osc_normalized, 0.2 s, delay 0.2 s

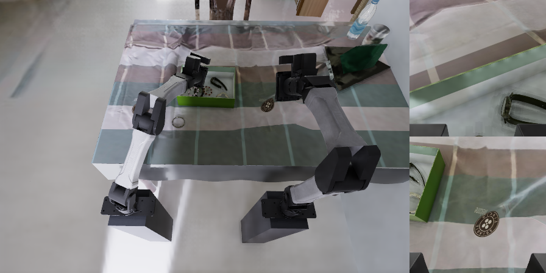R 375 -274 210, 67 7 -74, 10 -99 0, 30. L 617 40 29, 74 -34 -58, -43 -90 -2, 16. Camera -181 8 886, 49 1 -87, 2 -100 0

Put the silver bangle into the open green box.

[0.000, 0.000, 0.000, 0.000, 0.000, 0.000, 0.17, 0.002, 0.002, -0.005, 0.006, 0.008, 0.000, 0.15]
